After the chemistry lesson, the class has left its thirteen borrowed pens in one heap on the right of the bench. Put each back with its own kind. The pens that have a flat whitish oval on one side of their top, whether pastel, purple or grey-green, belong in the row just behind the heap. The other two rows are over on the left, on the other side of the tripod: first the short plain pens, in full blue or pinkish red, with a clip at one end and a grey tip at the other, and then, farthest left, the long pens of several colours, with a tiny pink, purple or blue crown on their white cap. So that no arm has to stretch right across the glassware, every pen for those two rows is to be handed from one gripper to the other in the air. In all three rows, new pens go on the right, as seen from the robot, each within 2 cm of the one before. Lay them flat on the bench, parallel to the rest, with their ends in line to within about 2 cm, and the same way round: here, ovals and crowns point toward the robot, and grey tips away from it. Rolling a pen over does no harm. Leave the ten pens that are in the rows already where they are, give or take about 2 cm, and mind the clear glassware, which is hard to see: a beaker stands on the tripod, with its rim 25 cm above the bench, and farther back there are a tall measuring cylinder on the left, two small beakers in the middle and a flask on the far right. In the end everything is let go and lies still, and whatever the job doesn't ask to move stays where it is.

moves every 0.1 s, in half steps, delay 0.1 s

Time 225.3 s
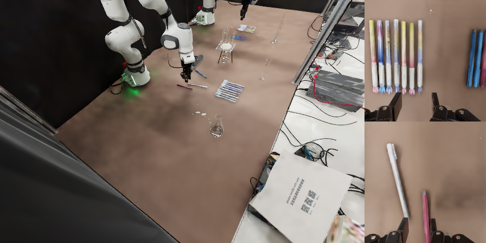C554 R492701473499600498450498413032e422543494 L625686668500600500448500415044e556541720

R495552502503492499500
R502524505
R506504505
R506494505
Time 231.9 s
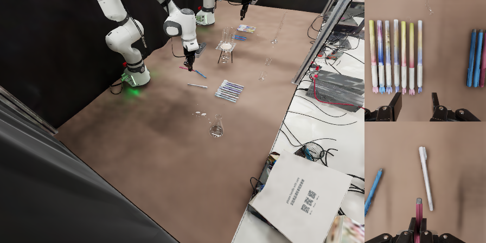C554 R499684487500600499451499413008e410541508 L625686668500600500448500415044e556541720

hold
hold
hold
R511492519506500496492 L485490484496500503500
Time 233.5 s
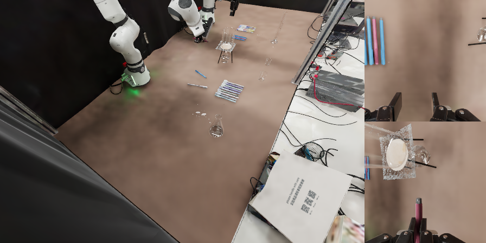C554 R527655540533579551456561434008e406541507 L586660627479592467450460423044e547543739

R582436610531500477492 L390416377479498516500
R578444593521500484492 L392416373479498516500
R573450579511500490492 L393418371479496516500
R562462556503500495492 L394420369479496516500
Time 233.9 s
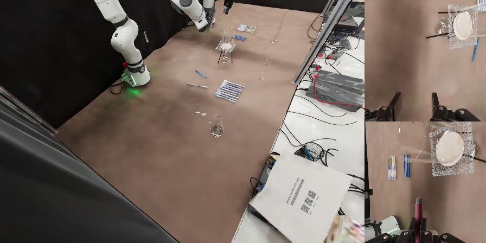C554 R536643558540567563463574444008e408541507 L569647610470584454453445431044e549544741

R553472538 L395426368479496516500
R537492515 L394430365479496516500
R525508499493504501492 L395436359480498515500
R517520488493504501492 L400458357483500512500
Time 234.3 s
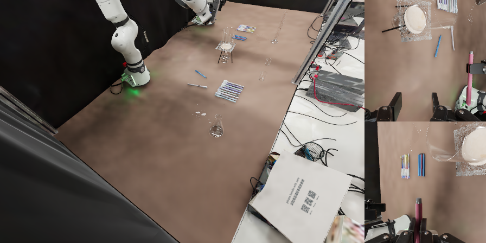C554 R541636565541564565464577447008e411541507 L552632594462572442461430440044e553543739

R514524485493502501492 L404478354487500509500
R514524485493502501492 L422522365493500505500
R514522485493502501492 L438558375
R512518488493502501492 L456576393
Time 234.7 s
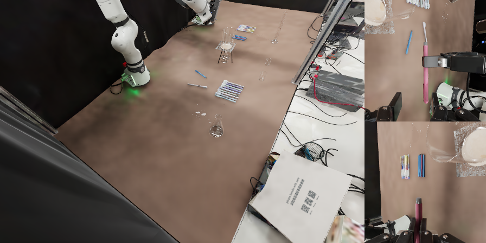C554 R541638564541565564464576446008e412541507 L539627580458564436465423447044e554541728

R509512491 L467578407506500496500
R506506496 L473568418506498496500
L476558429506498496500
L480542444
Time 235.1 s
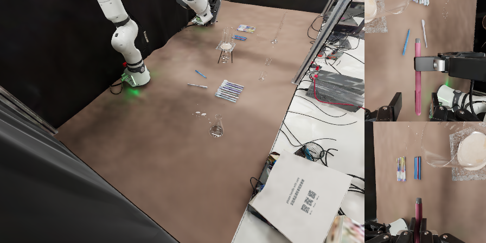C554 R543639563541566563463575445008e414541507 L535635572458565437465424446044e553540715

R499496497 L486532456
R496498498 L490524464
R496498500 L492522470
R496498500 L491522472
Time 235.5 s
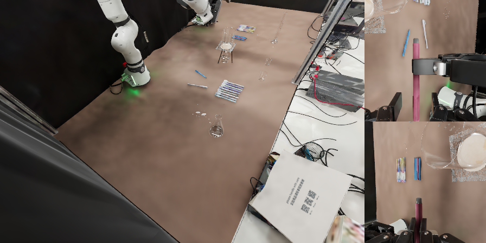C554 R543639563541566563463575445008e414541507 L534636569458565437464424445044e552541711

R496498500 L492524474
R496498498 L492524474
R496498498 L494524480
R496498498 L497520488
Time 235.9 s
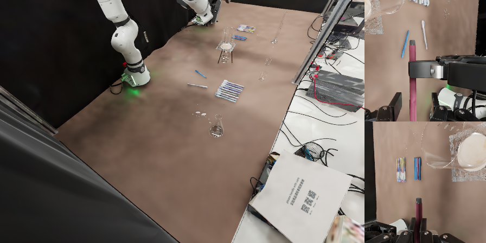C554 R543639563541566563463575445008e414541507 L533638567459566437464425445044e552541708

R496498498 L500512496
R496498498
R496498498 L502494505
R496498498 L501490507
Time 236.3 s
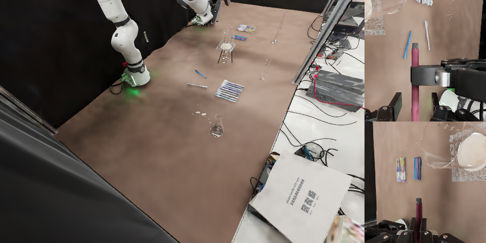C554 R543639563541566563463575445008e414541507 L533640565459567438464426444044e551541705

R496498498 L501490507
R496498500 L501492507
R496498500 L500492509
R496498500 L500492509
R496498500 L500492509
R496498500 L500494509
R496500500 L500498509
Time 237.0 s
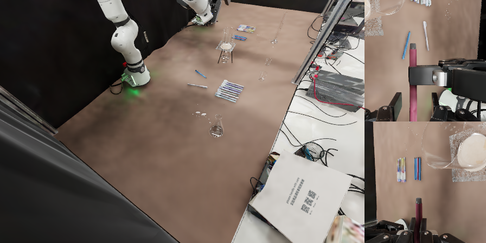C554 R543639563541566563463575445008e414541507 L533639565459566437464425444044e551541706

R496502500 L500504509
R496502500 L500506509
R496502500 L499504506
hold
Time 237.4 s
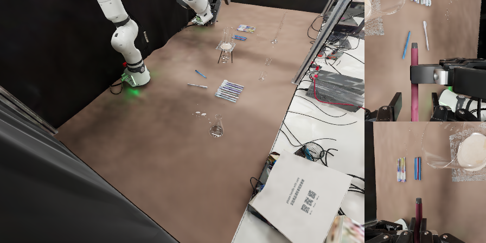C554 R542639563541566563463575445008e413541507 L533639566459567438464425444044e552541706

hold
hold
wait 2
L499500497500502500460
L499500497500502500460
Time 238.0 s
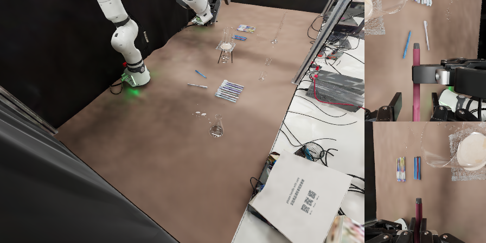C554 R542639563541567563463575445008e413541507 L533639566459567438464425444043e552541707

L499500497500502500460
L501500498500500500473
L501500498500500500488
L501500498498500499491
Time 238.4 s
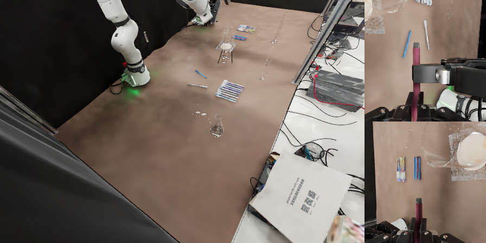C554 R542639563541567563463575445008e413541507 L533639566459567438464425444009e552541707

L501500498498500499491
L501500498498500499491
hold
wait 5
R502500501500500500524
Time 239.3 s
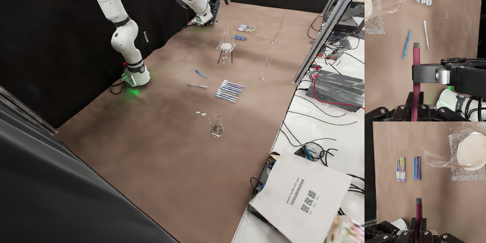C554 R542639563541567563463575445008e413541507 L533639566459566437464425444009e552541707

R502500501500500500524
R502500501500500500524
R502500501500500500514
hold
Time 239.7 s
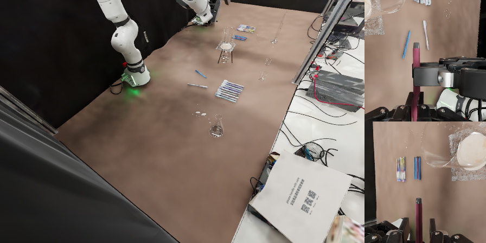C554 R542639563541567563463575445032e413541507 L533639566459566437464425445009e552541707

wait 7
R493486488
R485474475
R470476446496502505500 L512498517
R457484419489504510500 L524496534
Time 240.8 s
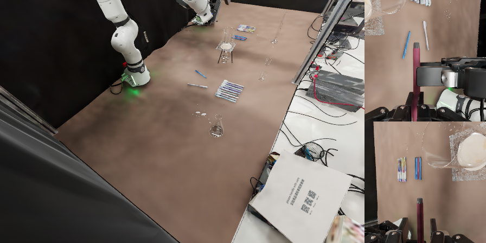C554 R542637561541566563463575445032e411541507 L533639566459566437464425445009e552541707

R449534398479508521500 L551508564508500497491
R449578389473512529500 L579522593513500495491
R452614388468514535500 L603550614523502489491
R457632391467514537500 L615570621531502486491
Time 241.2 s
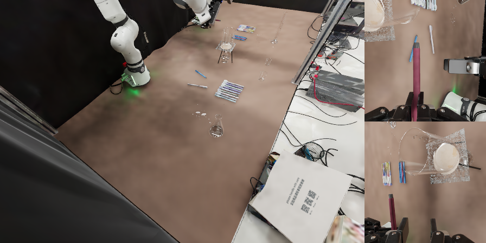C554 R536644546535578552451563440032e407541507 L543642573463570439462429441009e553541711

R465638392465516536500 L617586622535502481491
R474642397465518536500 L616594620538502481491
R482644398464518534500 L614598614540502481491
R486644400465518532500 L612598613540502481491
